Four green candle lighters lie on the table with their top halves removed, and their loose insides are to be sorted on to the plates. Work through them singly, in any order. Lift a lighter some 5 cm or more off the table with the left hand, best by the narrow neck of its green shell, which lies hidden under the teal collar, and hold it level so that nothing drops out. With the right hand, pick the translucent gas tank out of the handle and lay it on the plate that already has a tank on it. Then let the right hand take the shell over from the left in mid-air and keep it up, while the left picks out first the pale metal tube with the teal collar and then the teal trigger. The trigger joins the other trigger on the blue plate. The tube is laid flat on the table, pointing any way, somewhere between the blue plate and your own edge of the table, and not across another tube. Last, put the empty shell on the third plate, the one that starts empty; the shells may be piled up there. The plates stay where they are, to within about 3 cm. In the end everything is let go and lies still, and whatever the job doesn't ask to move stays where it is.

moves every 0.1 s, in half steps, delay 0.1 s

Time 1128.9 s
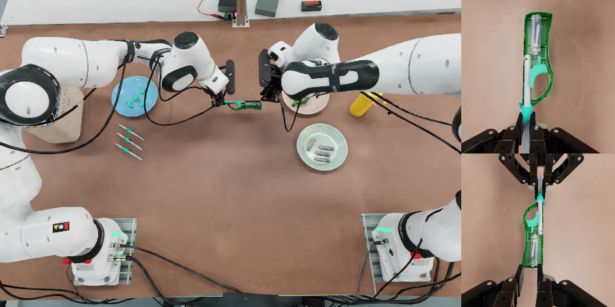C571 R525728383462592500500500600022e618606309 L487743387524597500501500400012e384626325

R480514509
R483512513
R485510512
R484510510
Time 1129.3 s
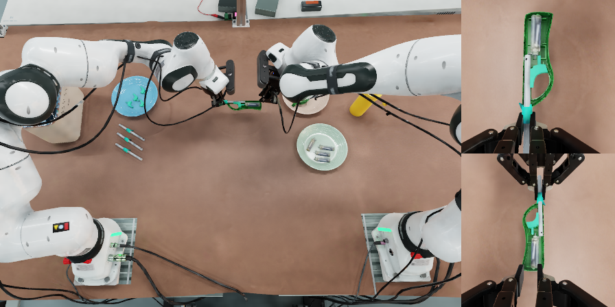C571 R524728383462593501501500600022e617607309 L487743387524597500501499400012e384626325

R484510510
R484510508
R487508505 L499498502
R492504502 L499498502
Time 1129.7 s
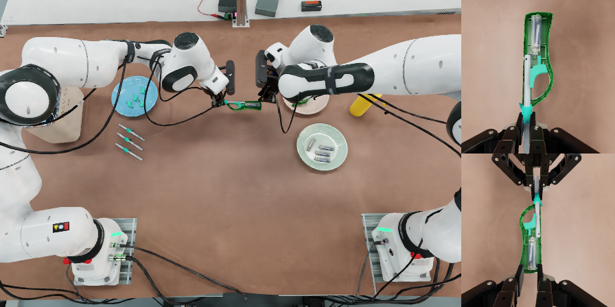C571 R523729384463593501502500600022e617608310 L487743387524597500501499400012e384626325

L499498502
L496498501
R501494498 L496498501
R501496496 L496498501
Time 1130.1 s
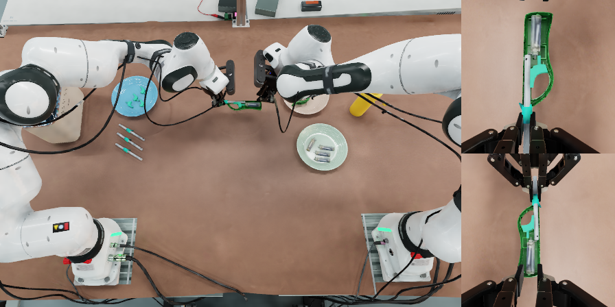C571 R522730385462593501502500600022e616609311 L487743387525597500501500400012e384626325

R503496495
R503496497
R505496497
R506498498
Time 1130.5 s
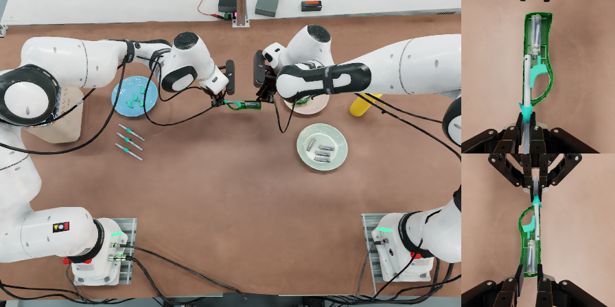C571 R522730384462593501502500600022e616609311 L487742387524597500501500400012e384626325

R506498498
R506498498
R506498498
R506498498
R505498497
R503498495
R503500495
